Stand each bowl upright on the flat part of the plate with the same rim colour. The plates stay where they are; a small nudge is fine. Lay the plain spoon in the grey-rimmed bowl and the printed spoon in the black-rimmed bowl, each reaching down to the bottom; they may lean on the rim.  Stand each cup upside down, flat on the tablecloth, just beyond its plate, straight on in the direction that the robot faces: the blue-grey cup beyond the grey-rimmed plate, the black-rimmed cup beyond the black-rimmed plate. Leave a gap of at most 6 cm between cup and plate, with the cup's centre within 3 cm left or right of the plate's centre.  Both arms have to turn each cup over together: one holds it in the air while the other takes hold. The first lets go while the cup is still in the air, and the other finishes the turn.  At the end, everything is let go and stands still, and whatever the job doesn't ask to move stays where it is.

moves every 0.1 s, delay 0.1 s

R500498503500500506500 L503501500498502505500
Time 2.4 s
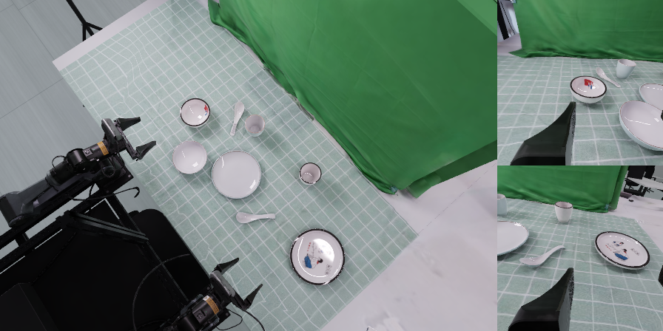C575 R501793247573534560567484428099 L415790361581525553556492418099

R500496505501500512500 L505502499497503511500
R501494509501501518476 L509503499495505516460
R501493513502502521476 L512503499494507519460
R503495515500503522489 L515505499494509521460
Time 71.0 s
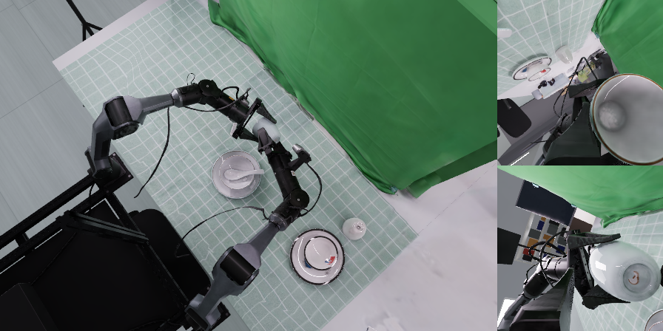C575 R515767350467515593544590501098 L515770352584528454554445564070

R501506510 L499487491499503497490
R501506510 L499487491499503496490
R502506508499501502460 L500488491499503496490
R503506506499501502460 L499488491499503497490
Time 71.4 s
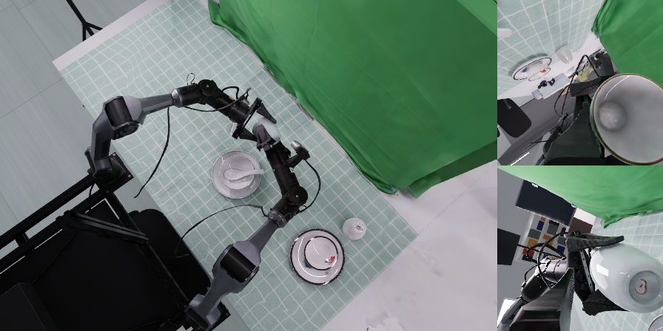C575 R514767352467515593544590501091 L515770352584528454554445564070

R503506504499501502460 L499488491499503497490
R500500503500500502460 L499488491499503497490
R500500503500501502460 L499488491499503497490
R500500503500501502460 L499488491499503497490
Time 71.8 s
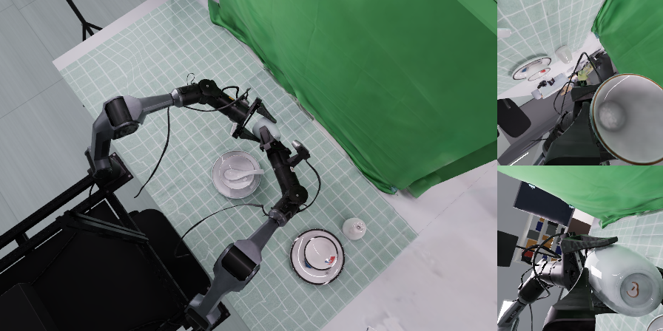C575 R515769353468516593544590500067 L516770352584528454554446565070

R500500502 L499487490499503497490
R500500502 L499488490499503497490
R500500503 L499488491499503497490
R500500503 L499488491499503497490
R500500502 L499488491499503497490
R500500502 L499488491499503497490
R500500503 L499488491499503497490
R500500503 L499489491499503497490
R500500502 L499489491499503497490
R500500502 L499490492499503497490
R500500502 L499490492499503497490
R500500503 L499490492499503497490
R500501503 L499490492499503497490
R500501502 L499490492499503498490
R500501502 L499490492499503498490
R500501502 L499490492499503498490
R500501502 L499490492499503498490
R500501502 L499490492499503498490
R500501502 L499491491499503498490
R500501502 L499491491499503498529
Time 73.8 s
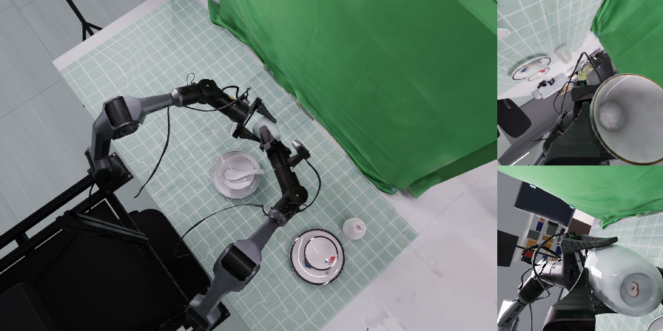C575 R515768353468516594544590500067 L516770352584528454553445564070

R500501502 L499491492499503498529
R500501502 L499492492499503498523
L500496499
R502499499 L500500504
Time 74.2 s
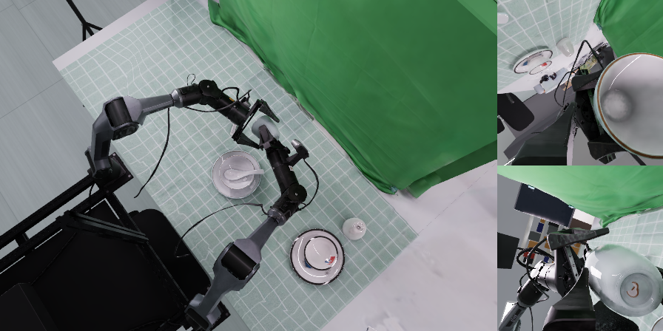C575 R514769354468516593542591499067 L515768349583525450555445563097

R502498499 L501500504
R502498499 L501501504
R501499499 L493498509
L485497513
L476496518
R501498499 L471497524
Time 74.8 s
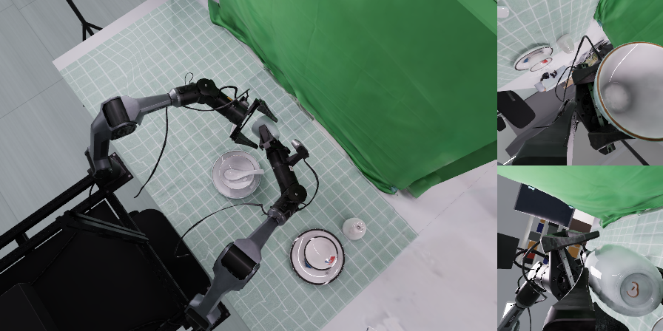C575 R514769354468516594541591499067 L514766348582524449555445563097

R498507501496498495490 L467500527505497502500
R494514502491496493490 L464503527510497502500
R493523503485496489490 L462507526516497503500
R492529503482497486490 L461510526520497504500
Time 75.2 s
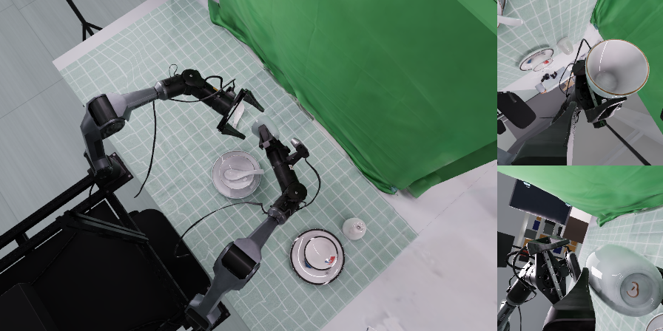C575 R514771354467521592545589495067 L502762356583526452554442561097

R496530503481499483490 L461513526523497505500
R501529503481500482490 L461514527525496505500
R505528502482501481490 L462515528526495505500
R507527501482501481490 L463515529527494506500
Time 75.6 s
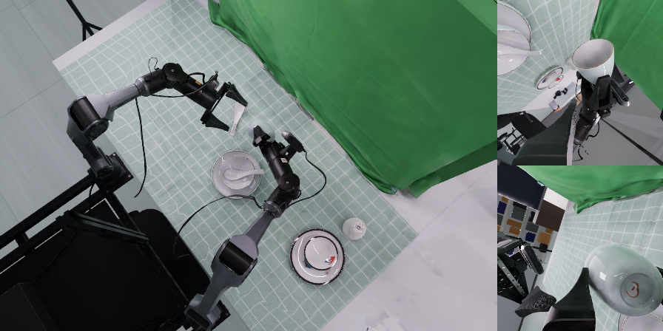C575 R511780355470544585560578480067 L490763362583538460555431547097

R508526501483502480490 L464515531528494506500
R510525501484502480490 L464514531528494506500
R512524501485503479490 L464514531527494506500
R513523501485503479490 L464514530527495506500
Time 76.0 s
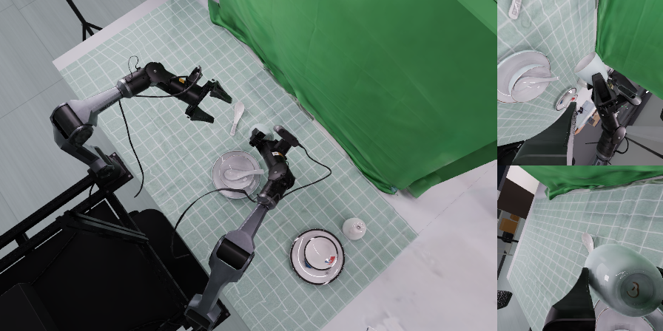C575 R511787356478562575572562469067 L479764367582550472557423530097

R514523501485503478490 L464513530527495506500
R514522502486503478490 L464513529527495507500
R515522502487502477490 L463512529527495508500
R516522502487502477490 L463511529527495508500
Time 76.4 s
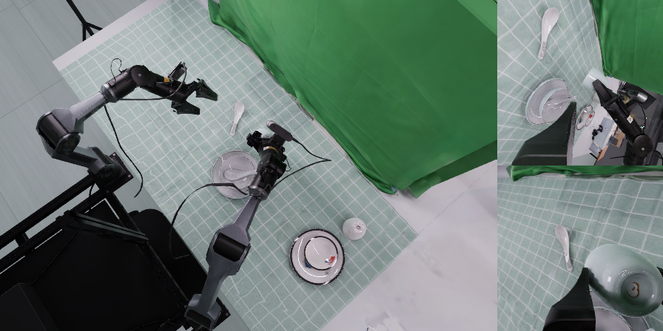C575 R513797356496579561584536459067 L467766373579560491561421507097

R518524501486502477490 L462510529527496508500
R518526501485503478490 L462510529527496509500
R515528500486502485490 L467509526523497508500
R512526499489502492490 L474508522518497507500
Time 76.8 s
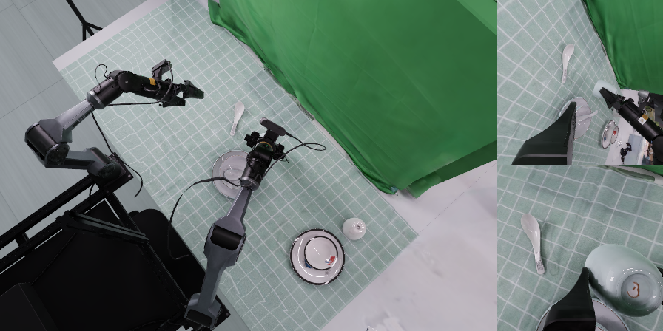C575 R516806356514587547589510455067 L455768379575566509567426488097

R509521498491501496490 L480507519514497505500
R508516499493501498490 L487505515510497503500
R508512499495501498490 L492505513507497502500
R508509499496501498490 L495504512505497502500
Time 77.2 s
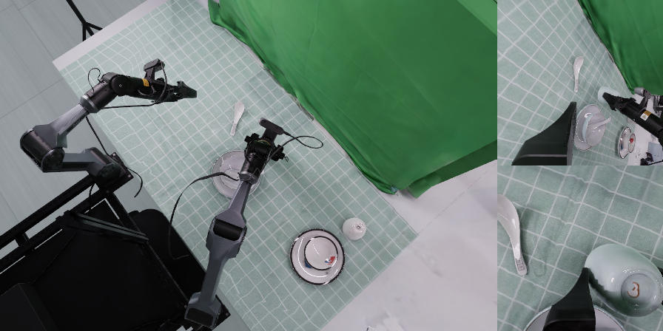C575 R517815356516591538589504455067 L450768382572568516569431480097

R507507499497501498490 L496504511504497501500
R507504499498501497490 L496504511504497501500
R508503499498501497490 L496504511503497501500
R508504500498501497490 L496503510503497501500
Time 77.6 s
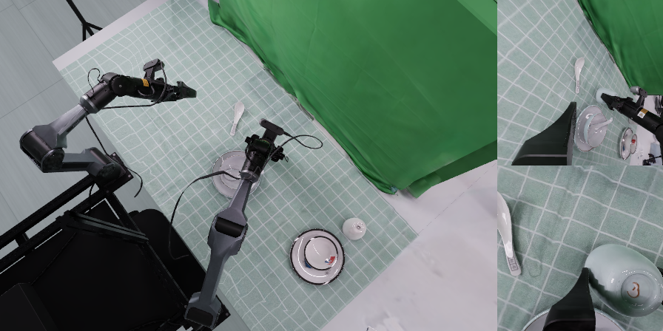C575 R517818356514593534589503454067 L450768382572568517570432479097

R508505500497501498490 L497503510503497501500
R508504499497501498490 L497503510503497501500
R507501498498500497490 L497503510503497501500
R507500498499500497490 L496503511503497501500
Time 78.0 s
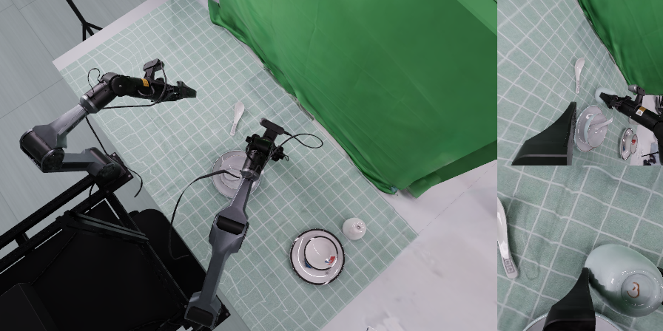C575 R517820356514594532589503454067 L450769382571568517570432479097

R507501498499500497490 L496503511503497501500
R507501498499501497490 L497503509502497500500
R507500498499501497490 L498503508502497500500
R507500498 L498503508502498500500
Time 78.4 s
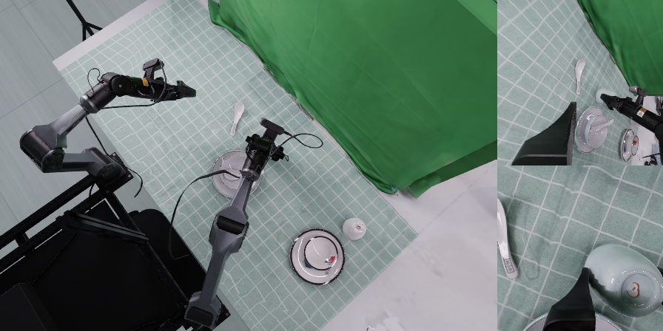C575 R517820356514594532589503454067 L449769383571568518570432479097

R507500498499500497490 L498503507
R507500498499500497490 L498503506
R507500498499500497490 L498503506
R507500498499501497490 L498503506
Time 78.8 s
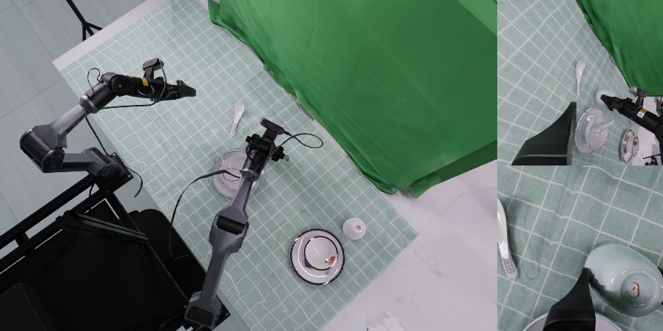C575 R517820356514594532589503454067 L449769383571568519570432478097

R507500498499501497490 L498503506
R507500498 L498503506
R507500498500500497490 L498503506
R507500498500500497490 L499503505
R507501498499500497490 L500502504
R506501498499501497490 L500502504
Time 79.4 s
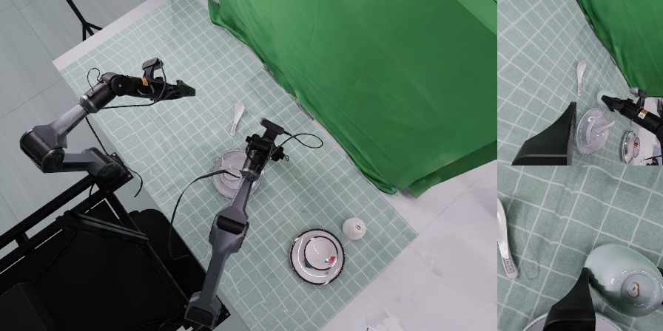C575 R517820356514594532589503454067 L449769384571568519570432478097

R506500498 L500502504
R507500498 L499502504
R507500498499500497490 L499502504
R507500498499500497490 L500502504
R507500498499500497490 L500502503
R507500498499501497490 L500502503
R507501498499501497490 L499502504
R506500499 L499502504
R505500499 L500502504
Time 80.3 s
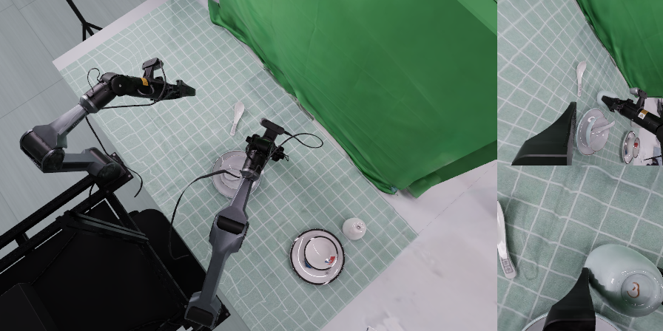C575 R517820356514594532589502454067 L449769384571568519570432478097

R505500499 L500502503
R505500499 L500502503
R505500499 L499502504
R505500499 L499502504
R505500499 L500502503
R505500499 L500502503
R505500499 L500502504
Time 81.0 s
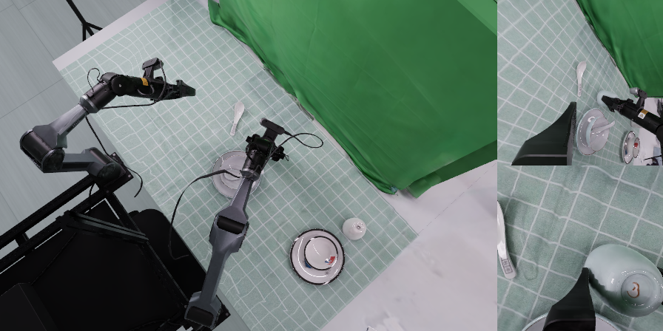C575 R517820356515594532589502454067 L449769384571568519570432478097

R504500499 L499502504
R503500500 L499502504
L500502503
L500502503
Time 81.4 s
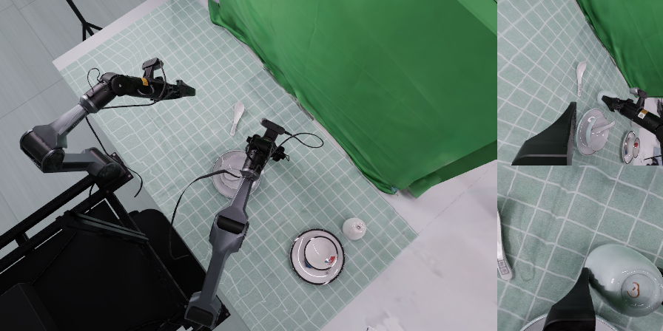C575 R518820356516594531589500454067 L449769384571568519570432478097

L500502503
L499502504
R501500500500500500533 L499502504
R500500500500500500533 L500502503
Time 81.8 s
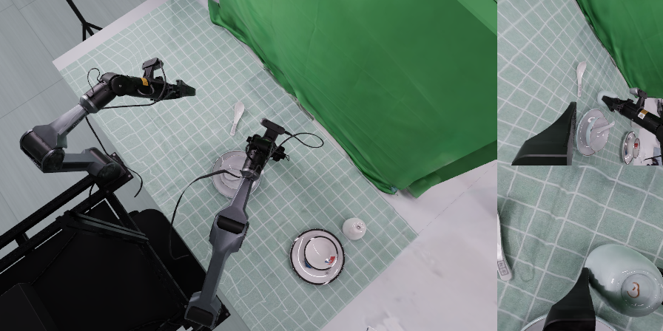C575 R518820356516594531589500454069 L449769384571568520570432478097

R500500499500500500527 L500502503
R500501499500500500507 L499502503
L500502502
L500502502
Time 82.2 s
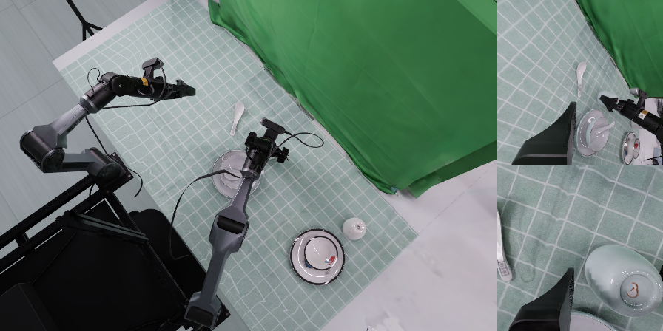C575 R518819356516594531589500454098 L449769384571568520570432478097

L500502502
R499493498502500499500 L499502503
R498485497503500499500 L499502503
R498475497505500498500 L500502502
R498469497506499498500 L500501502
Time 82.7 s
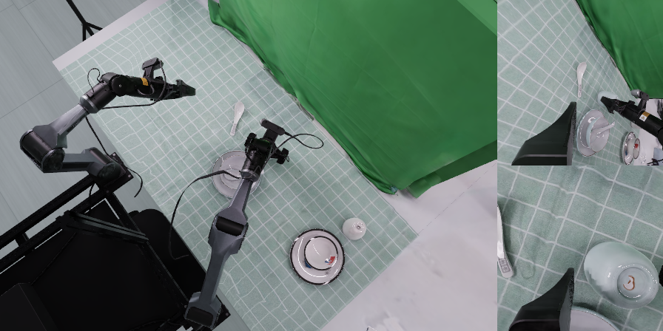C575 R518817355517593532589500454098 L449769384571568520570432478097

R498466496507499498500 L500501502
R498465495507499497500 L500501502
R490471502506494495500 L500501502
R482476509505490492500 L500501502
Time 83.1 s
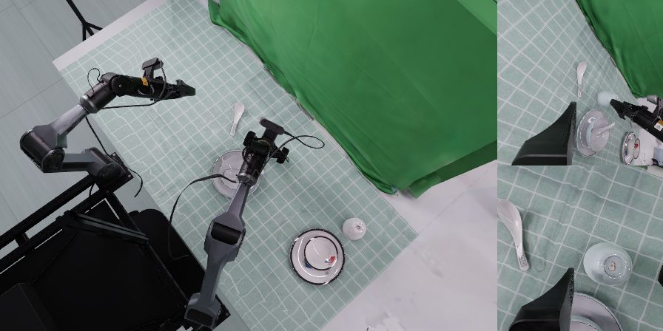C575 R517806354519590539589501454098 L449769384571568520570432478097

R475486516503485489477 L500501502
R468493520501481487477 L500502502
R467499522501482488489 L499502501
R467503522502483489500 L499502501
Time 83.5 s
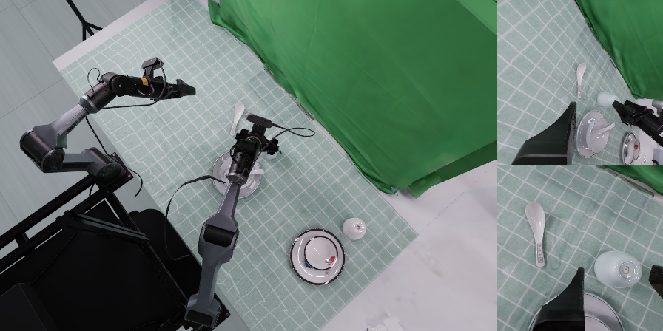C575 R510801359522586546594493468076 L449769384571567521570432478097

R468510522503488494500
R469517521503492497500
R470523519503497502500
R472525517503500504500
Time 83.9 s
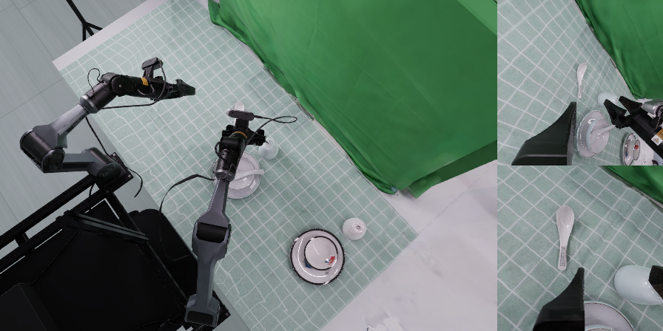C575 R499803366522582553597487480076 L449769384571567521570432479097

R480520511502502504500
R484518509502503505500
R486516508502503505500
R486515508502502505500
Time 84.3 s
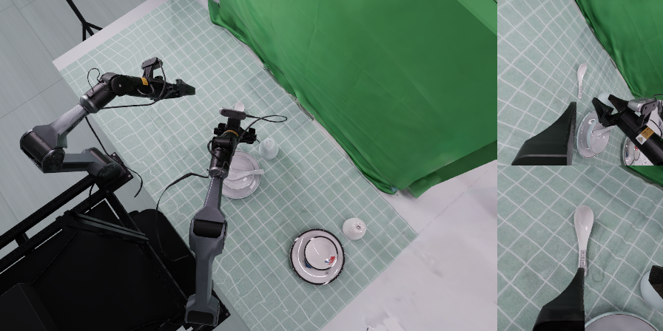C575 R492808370519582555597492478076 L449769385571567521571433478097

R486514507502502504500
R489511505501501503500
R490509504501501503500
R491509503
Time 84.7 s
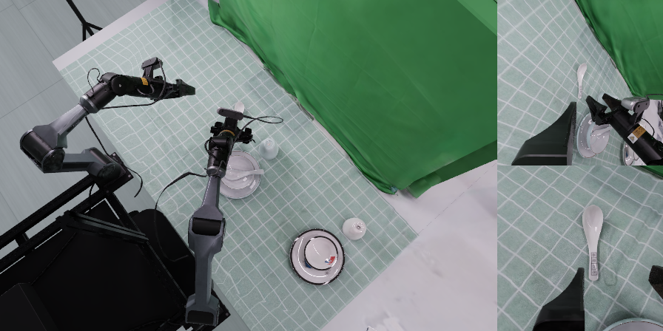C575 R489811371517581556597496476076 L449769385571567521570432478097

R491509504501501503500
R490510504
R491510504
R493509503
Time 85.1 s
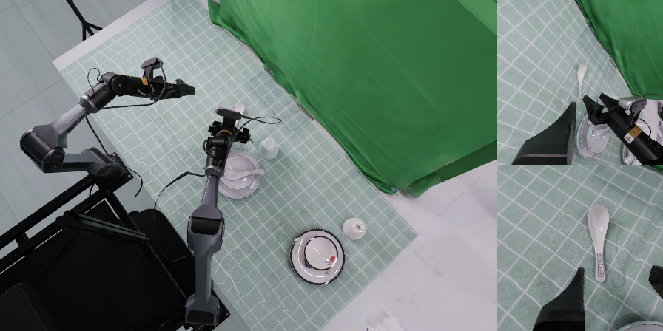C575 R487812372517581557597498475076 L449769385571567521571432478097

R495506502
R498503502
R499502502
R499502502
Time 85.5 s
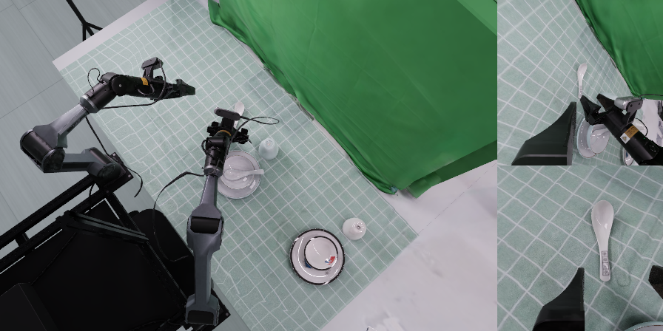C575 R485814372516581556597499474076 L449769385571567521571432478097

R499502502
R499502502
R499502502
R499501502
R499500502
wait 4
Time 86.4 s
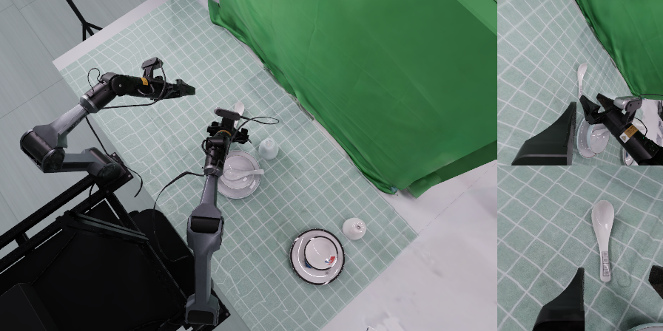C575 R485814373516581556597499474076 L449769385571567521571432478097

hold
hold
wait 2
R500507501500500501460
R499514503500501501460
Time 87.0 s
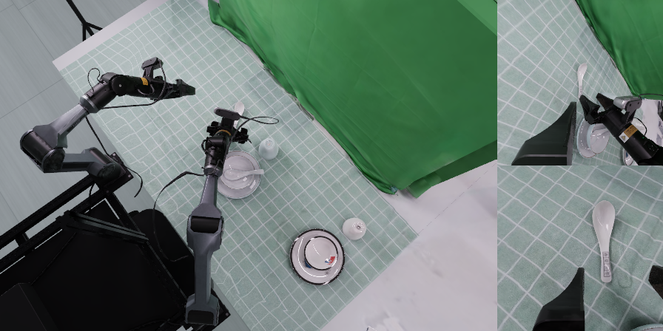C575 R485814373516581557597499475068 L449769385571567521571432478097

R500522505500501501476
R500526506500501501495
R501524507
R502521507
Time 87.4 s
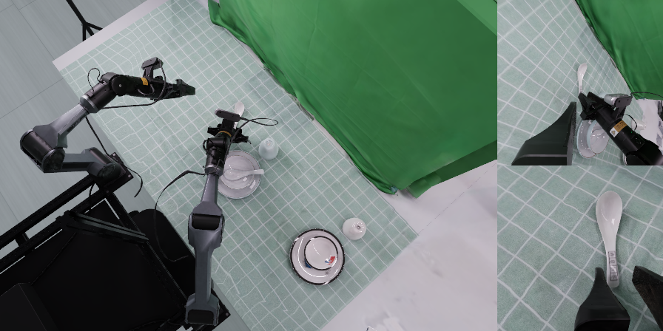C575 R485822374515581556597500474037 L449769385571567521571432478097

R503517507
R503515506
R503509503
R502505501
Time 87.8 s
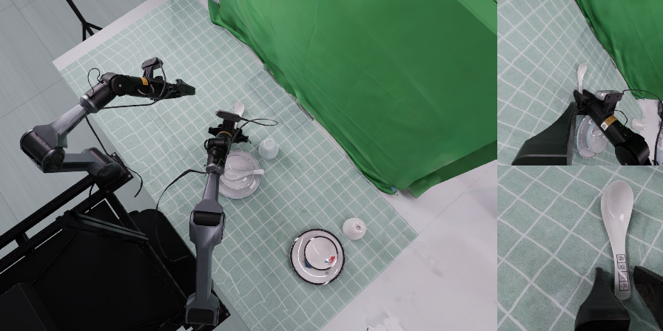C575 R485827377515581557597500474037 L449769385571567521571432478097

R502506498499501500463
R502506498499501500463
R502507497498501500479
R502507497498501500486
